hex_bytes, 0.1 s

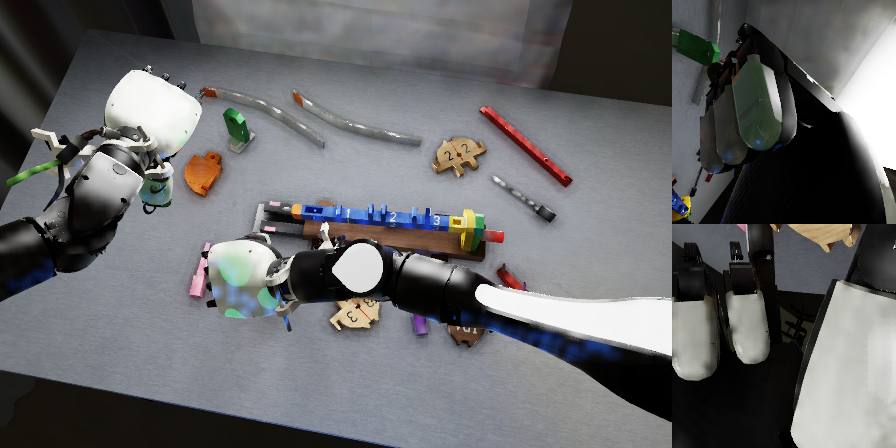R -94 707 226, -2 100 -4, 100 2 -8, 69, tips 37 121 70, 40 29 81, 24 77 -1, 40 74 -13, 55 71 -26. L -220 609 370, 9 98 18, 27 -20 94, 89, tips 14 -131 84, 17 -18 93, 15 -74 13, 32 -73 3, 49 -72 -7. Camera 750, 0 92 40, 100 0 0

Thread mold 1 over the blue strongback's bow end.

81B8507C28547868F2BC780080080080080080080080080080080080080080080077F8127DA7C07CD89C159800800800800800800800800800800800800800800800
